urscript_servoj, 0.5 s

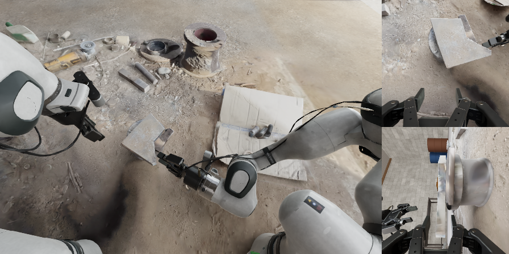R joints 127 -72 -129 -156 125 125 -142, 318 65 115, 53 85 0, 2 -2 -100, 42. L joints -12 -38 13 -166 -4 137 52, 354 265 239, 15 -19 -97, -79 -62 0, 62. Camera -5 -1 769, 58 -6 -81, -4 -100 5
servoj([2.2176, -1.2570, -2.2567, -2.7265, 2.1789, 2.1817, -2.4818]) # right
rq_move(135) # right
servoj([-0.2136, -0.6706, 0.2196, -2.8920, -0.0636, 2.3895, 0.9092]) # left
rq_move(78) # left

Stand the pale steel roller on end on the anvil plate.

servoj([2.0845, -1.1269, -2.2066, -2.7776, 2.0209, 2.2743, -2.2794]) # right
rq_move(134) # right
